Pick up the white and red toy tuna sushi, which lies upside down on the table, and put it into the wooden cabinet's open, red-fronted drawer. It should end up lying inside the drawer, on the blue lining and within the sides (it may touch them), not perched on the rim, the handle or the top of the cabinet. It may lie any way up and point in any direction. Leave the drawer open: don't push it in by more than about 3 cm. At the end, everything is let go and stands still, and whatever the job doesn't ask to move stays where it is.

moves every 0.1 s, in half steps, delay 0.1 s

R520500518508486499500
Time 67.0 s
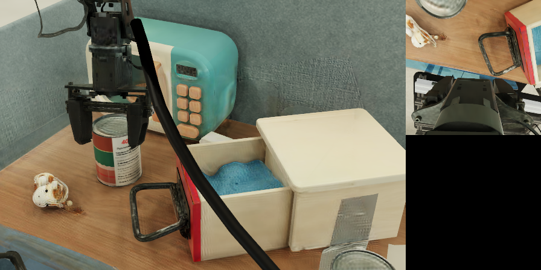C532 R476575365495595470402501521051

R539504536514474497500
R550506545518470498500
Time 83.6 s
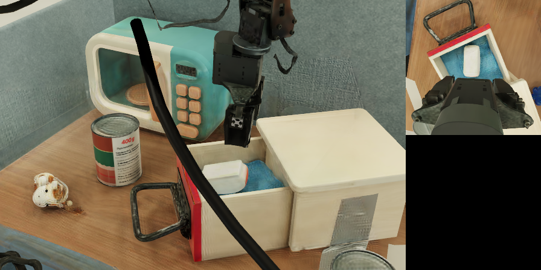C532 R513571367493600504478502403050

done
